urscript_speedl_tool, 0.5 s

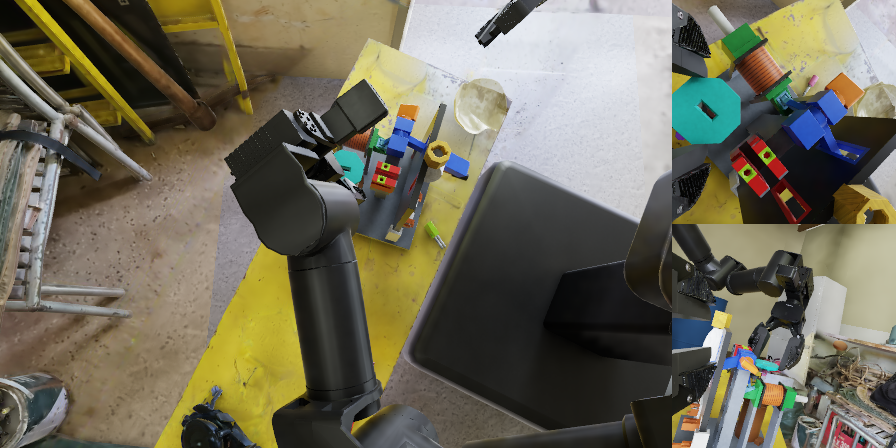R 238 656 429, -70 1 -71, -20 96 21, 25. L 10 726 232, 33 92 21, 53 0 -85, 59. Camera 913, 0 98 20, 100 0 0

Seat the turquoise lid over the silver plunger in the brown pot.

speedl(in_tool([0.000, 0.000, 0.000, 0.00, 0.00, 0.00]), a=5) # right
rq_move(174) # right
speedl(in_tool([0.014, -0.003, 0.006, -0.01, 0.00, 0.02]), a=5) # left
rq_move(200) # left
